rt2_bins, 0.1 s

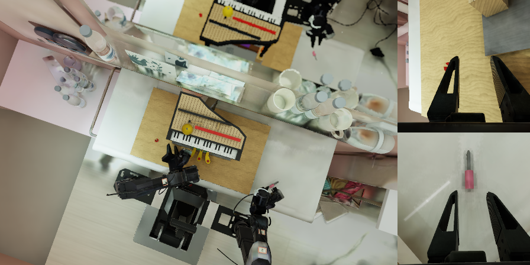R 251 -362 55, 51 -39 -76, -60 -80 1, 29. L 284 161 127, 67 46 -59, -1 -79 -61, 32. Camera 329 46 1296, 6 2 -100, 36 -93 0

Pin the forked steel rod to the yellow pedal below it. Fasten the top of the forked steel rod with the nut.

0 128 128 128 128 128 128 179 127 131 127 120 124 139 173
